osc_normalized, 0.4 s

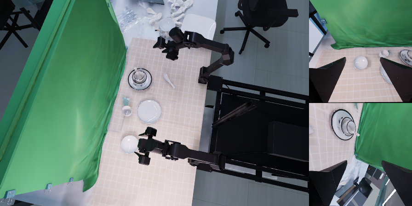R 353 -305 314, 78 -2 -62, 61 24 76, 85. L 357 290 315, 78 -3 -63, -4 -100 1, 86. Camera 258 353 1322, 5 -29 -96, -98 -19 0

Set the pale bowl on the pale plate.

[0.000, 0.000, 0.000, 0.000, 0.000, 0.000, -1.00, 0.254, 0.119, -0.647, -0.367, 0.383, 0.304, -1.00]
